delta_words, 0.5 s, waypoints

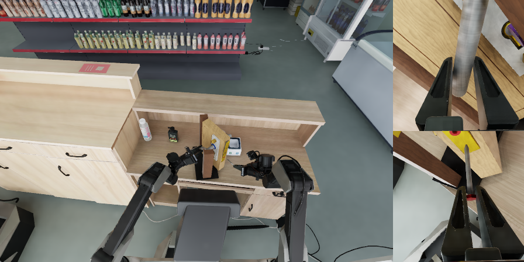R 210 859 486, -71 46 53, 70 50 51, 9. L 25 820 577, 82 -18 54, 50 67 -54, 19. Camera 1013, 0 76 65, 100 0 0

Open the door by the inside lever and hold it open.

R left 13 up 7 near 1 tipaway 1 cw 1 tipright 1 close 9 L right 8 down 4 near 6 tipnear 1 cw 2 close 19
